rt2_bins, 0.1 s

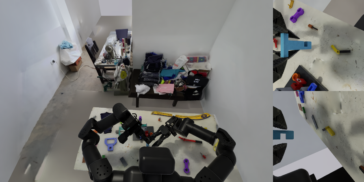R 279 -23 149, -62 71 -34, -78 -51 35, 32. L 289 8 207, -7 -49 -87, 78 51 -35, 52. Camera -62 75 1182, 63 3 -77, 7 -100 1

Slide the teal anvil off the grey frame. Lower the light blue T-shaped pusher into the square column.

0 128 124 131 124 146 120 170 132 125 136 141 122 139 152
